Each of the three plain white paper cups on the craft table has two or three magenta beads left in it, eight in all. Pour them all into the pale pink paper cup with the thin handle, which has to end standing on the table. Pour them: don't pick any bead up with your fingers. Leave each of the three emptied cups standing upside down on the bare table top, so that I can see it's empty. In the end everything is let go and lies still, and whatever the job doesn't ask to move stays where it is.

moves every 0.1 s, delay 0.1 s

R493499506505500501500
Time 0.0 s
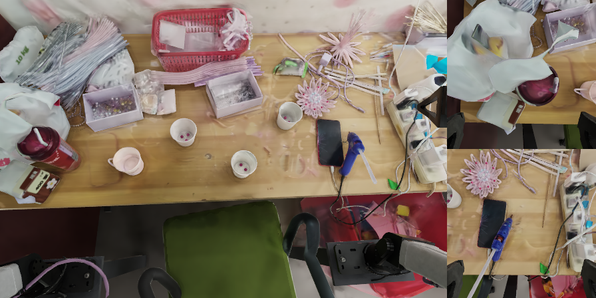C569 R610604316499587548600498506089 L386604304498588547600499507090

R486497512509500501500
R474502513510497502500
R465505512511494503500
R462508510510493503500
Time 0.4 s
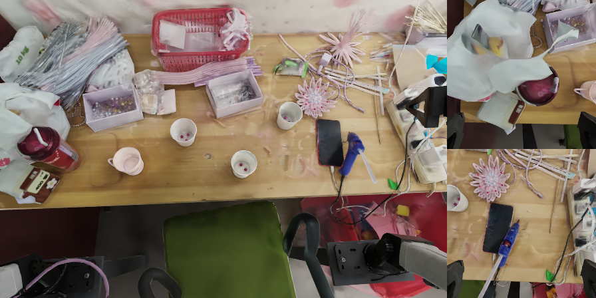C569 R605606318495586552599500510089 L386604304498588547600499507090

R461510510509493503500
R461509512509493503500
R461509513509493504500
R473504511508496503500
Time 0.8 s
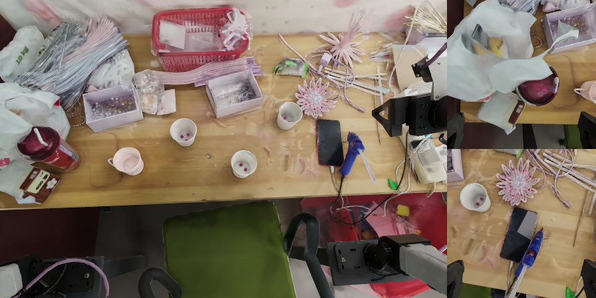C569 R591612319486583554597502522089 L386604304498588547600499507090

R473503511509496503500
R469503510509495504500
R461508509509492504500
R470504509507495504500
